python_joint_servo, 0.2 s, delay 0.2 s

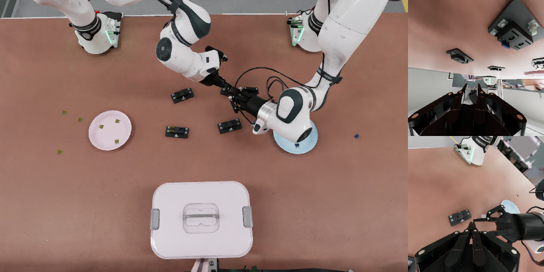R joints 30 30 32 -116 48 166 -128, 322 99 131, -12 60 -79, 68 63 38, 3. L joints -15 36 -12 -113 -55 102 -35, 336 119 109, -68 -63 -38, 69 -72 -3, 29. Camera 869 28 1034, -35 -3 -94, -1 100 -2
right.servo_j([0.523, 0.517, 0.560, -2.019, 0.832, 2.891, -2.234])
right.gripper.move(0.003)
left.servo_j([-0.255, 0.625, -0.209, -1.980, -0.956, 1.785, -0.609])
left.gripper.move(0.029)

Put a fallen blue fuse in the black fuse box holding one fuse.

right.servo_j([0.577, 0.536, 0.425, -1.937, 0.720, 2.756, -1.972])
right.gripper.move(0.000)
left.servo_j([-0.240, 0.580, -0.207, -2.013, -0.949, 1.848, -0.348])
